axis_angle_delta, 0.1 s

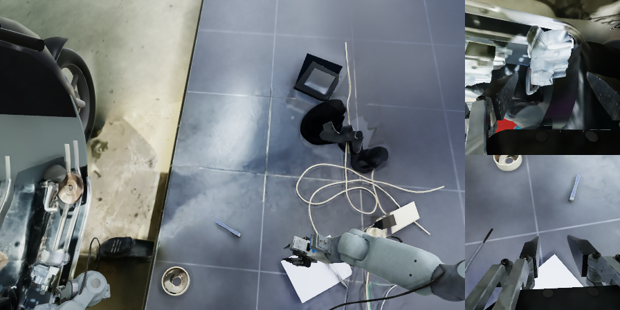R 343 -194 390, 12 56 -82, 97 -22 -1, 36. L 176 581 341, -13 65 -75, -98 -21 -1, 79. Camera 79 -36 1670, 45 1 -89, -1 -100 -2

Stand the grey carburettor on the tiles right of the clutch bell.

right position: 0.0 0.0 0.0; rotation: 0.11 0.59 0.80 0.1; gripper: 3.6
left position: -0.2 0.4 -0.6; rotation: 0.16 -0.46 0.87 2.3; gripper: 7.8
